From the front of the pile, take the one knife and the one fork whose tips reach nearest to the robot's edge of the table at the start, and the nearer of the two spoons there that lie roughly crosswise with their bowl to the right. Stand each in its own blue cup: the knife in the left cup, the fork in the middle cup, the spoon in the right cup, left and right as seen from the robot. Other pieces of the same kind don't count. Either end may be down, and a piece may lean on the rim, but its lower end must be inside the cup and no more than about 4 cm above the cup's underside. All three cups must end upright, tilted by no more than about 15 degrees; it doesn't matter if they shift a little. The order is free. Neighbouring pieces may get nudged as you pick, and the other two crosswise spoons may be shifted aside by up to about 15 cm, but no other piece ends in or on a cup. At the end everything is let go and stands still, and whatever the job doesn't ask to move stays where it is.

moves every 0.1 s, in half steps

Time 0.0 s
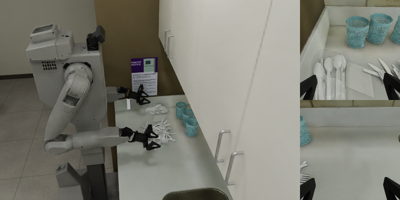C534 R514795555592537511512501401089e356784541 L500796676592537512513499401090e343785649

R499502508494494499500
R499498518488488496500 L502496502
R498500528478478495500 L502496502
R497504536473472494500 L502496502
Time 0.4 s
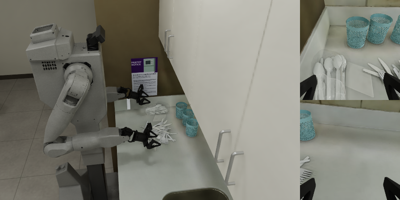C534 R514796559591537517522490403089e357783534 L500796676592537512513499401090e343785649

R499506538469466492500
R500504528475472492500
R500502530473470492500
R500500528477474493500
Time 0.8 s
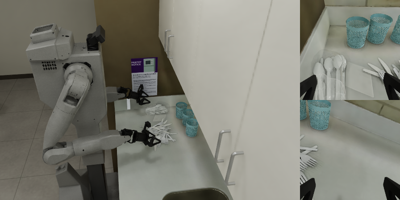C534 R512798565588538529541472413089e360781518 L500796676592537512513499401090e343785649

R499498536475468492500
R502498527479474491500
R500498532475468490500
R500500526477472491500
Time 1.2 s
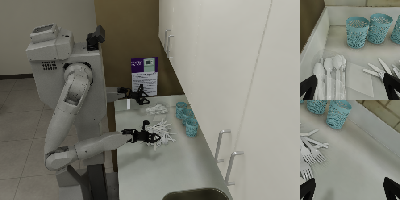C534 R511799571583540540556456429089e367779505 L500796676592537512513499401090e343785649

R499498534475464490491
R503496523479472491491
R502496531473466488495
R500496526479474489500
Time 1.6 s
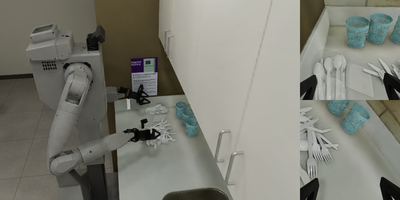C534 R510800577575543551566443451080e376775493 L500796676592537512513499401090e343785649

R497496534475464488490
R505490519480474487490
R500494532472460486494
R499490538463448479490
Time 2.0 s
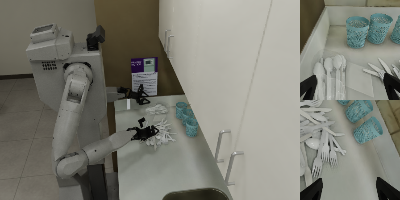C534 R507801584563548561570431481067e388771483 L500796676592537512513499401090e343785649

R491492547457438478490
R506482531459446474487
R512480516474466482492
R505484521476468485500
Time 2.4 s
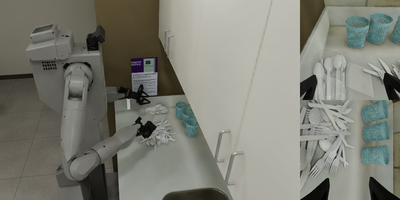C534 R506800590548557567560423522052e405765475 L500796676592537512513499401090e343785649

R498492518482474487500
R492492525472464484493
R499486520465460477493
R499486520472466482500
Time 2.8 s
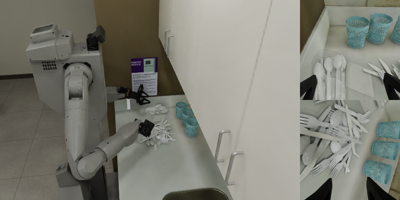C534 R503802593537567564544426551045e415763474 L500796676592537512513499401090e343785649

R505486519471466478494
R499498524461454472494
R487510533455448472488
R502506529456450468491
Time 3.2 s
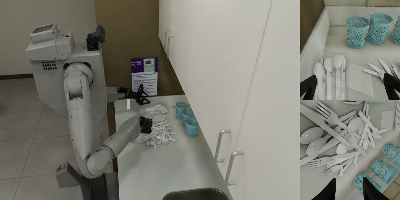C534 R500805596531579553511442581033e425762476 L500796676592537512513499401090e343785649

R502514531458452468489
R497520534458452470493
R498532532458456470500
R498536532458458470500
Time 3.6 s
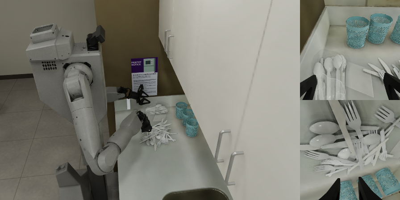C534 R499812601534587536471473592024e435765482 L500796676592537512513499401090e343785649

R500538528465464473500
R502536529471470474500
R501544518480478481500
R500550514486484488500
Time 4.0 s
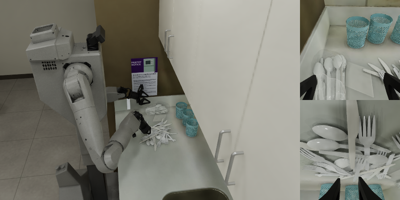C534 R498822604542587526451497587024e439768488 L500796676592537512513499401090e343785649

R501542508493492493500
R503530506e516496504
R503512508e516492500
R507498505
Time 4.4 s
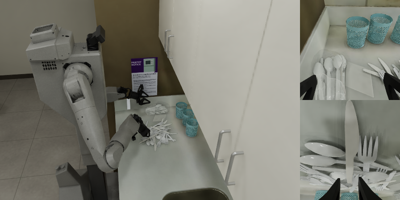C534 R497828605543587525449501586024e440768489 L500796676592537512513499401090e343785649

R508492503
R504494503
R501496504
R501496504
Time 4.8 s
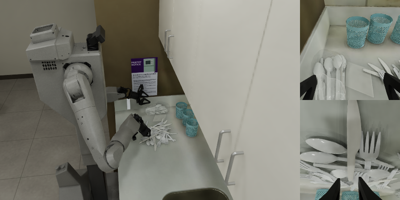C534 R498827605543587525449501586024e440768489 L500796676592537512513499401090e343785649

R502496502
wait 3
R498506500
R496512499500498500500
R494514499
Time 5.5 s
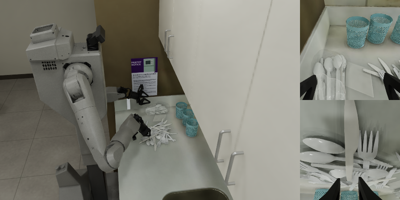C534 R497828606543587526448500586024e440768489 L500796676592537512513499401090e343785649

R496516497
R499516496
R497516495500498500500
R494516497
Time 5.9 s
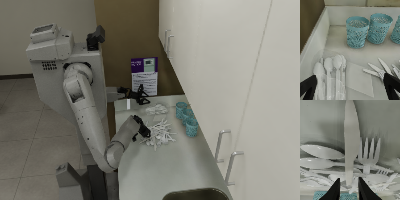C534 R497830606543586527448500585024e440768489 L500796676592537512513499401090e343785649

R495516495
R497516495
R496518497
R498518498e504498501
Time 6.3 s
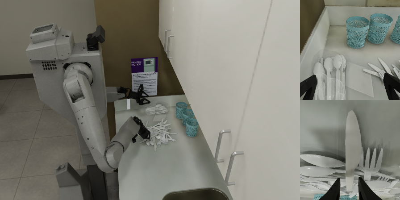C534 R497833605543587526448500585024e440768489 L500796676592537512513499401090e343785649

R498514500e506498501
R500514502
R506510501
R504510499
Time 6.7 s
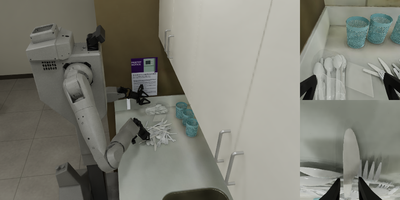C534 R496835605542587526448500585024e440768489 L500796676592537512513499401090e343785649

R502508498498498500484
R500506500498498500484
R500504500498500500493
hold
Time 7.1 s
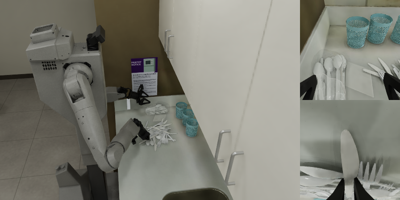C534 R497836605543587526448500585012e440768489 L500796676592537512513499401090e343785649

hold
hold
R500502500500500500504
hold
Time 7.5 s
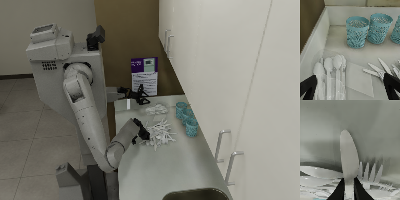C534 R497836605543587526448500585012e440768489 L500796676592537512513499401090e343785649

hold
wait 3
R500488500
R498476498
R494458499501504504500
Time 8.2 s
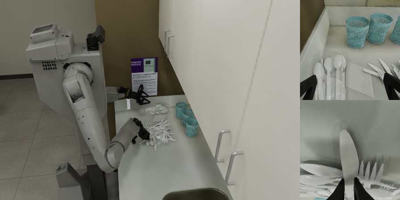C534 R496835605542587525448501586012e440767489 L500796676592537512513499401090e343785649

R494442501505506509500
R494432503512508516500
R492432501517512523500
R492428499524514530500
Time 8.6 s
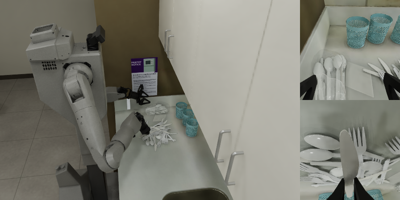C534 R496821606532590531456485589012e441765487 L500796676592537512513499401090e343785649

R488426500533512535500
R488432500537514537500
R490440497535518539500
R492450499533522541500
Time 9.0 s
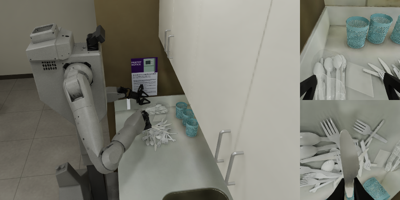C534 R495808606512585551476452585012e440761481 L500796676592537512513499401090e343785649

R494456501532524543500
R500470502530528543500
R506484503526532544500
R514500504522538547500
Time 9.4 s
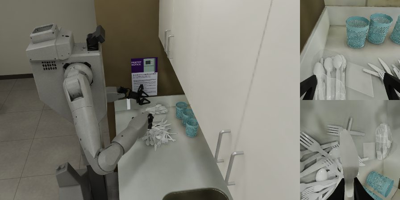C534 R495801608500574568512433573012e437761479 L500796676592537512513499401090e343785649

R519504511521542549500
R531506526522548547500
R537506537522552547500
R545502555522552545500
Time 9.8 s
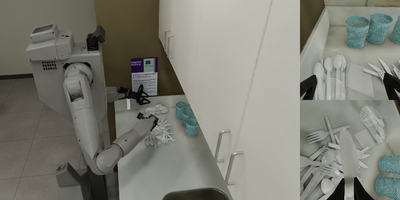C534 R503803612503563578558436550012e434767485 L500796676592537512513499401090e343785649

R551496568521552541500
R557484581517550537500
R557476587515544534500
R534478561511526520500
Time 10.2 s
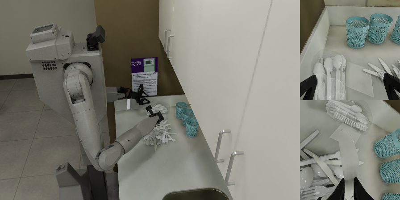C534 R514802626514557581585451520012e434777500 L500796676592537512513499401090e343785649

R540474560506524517500
R531480537502518512500
R547468557506522515500
R530474547504516513500
